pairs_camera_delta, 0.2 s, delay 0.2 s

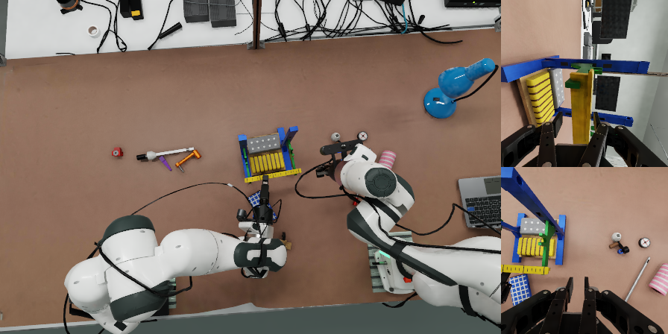R 275 0 965, -6 -11 99, 98 -22 3, 22. L 59 48 1051, 9 -94 32, -3 -32 -95, 56. Camera 1203, 0 -14 -99

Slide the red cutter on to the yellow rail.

R: rotation rx=+0.0 ry=+0.0 rz=+0.1 grip=-1 | L: position x=-4 y=+18 z=-11 rotation rx=+0.6 ry=+0.1 rz=+0.2 grip=+1
